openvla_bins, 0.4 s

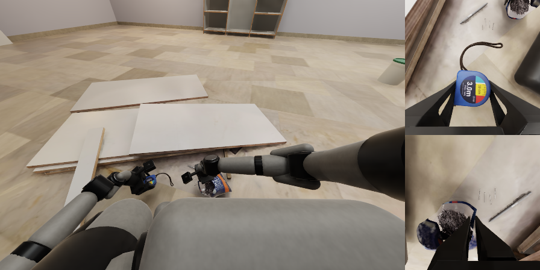R 4 240 696, -4 70 71, -39 -66 64, 9. L -254 228 634, 41 41 81, 53 62 -58, 60. Base. Camera 738, 2 -69 -72

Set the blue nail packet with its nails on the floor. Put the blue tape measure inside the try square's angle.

128 128 128 128 128 128 0 128 128 128 128 128 128 54 127 125 128
